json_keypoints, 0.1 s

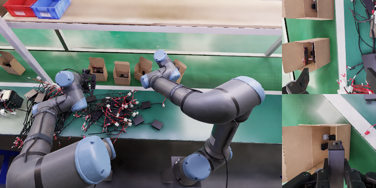R 650 -236 161, 34 -37 -87, -60 63 -50, 24. L 488 314 237, 57 -5 -82, -82 6 -57, 88. Camera -91 -30 1015, 54 1 -84, 3 -100 1
{"right": {"points": [609.3, -191.2, 264.5, 662.8, -249.2, 171.6, 636.9, -221.8, 149.8]}, "left": {"points": [419.5, 319.8, 335.7, 444.3, 317.5, 206.5, 532.1, 310.7, 268.3]}}

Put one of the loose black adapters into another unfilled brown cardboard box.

{"right": {"points": [620.1, -203.1, 258.7, 666.3, -254.0, 159.8, 654.5, -241.3, 149.8]}, "left": {"points": [419.3, 319.9, 335.8, 444.4, 317.4, 206.7, 532.0, 310.7, 268.6]}}
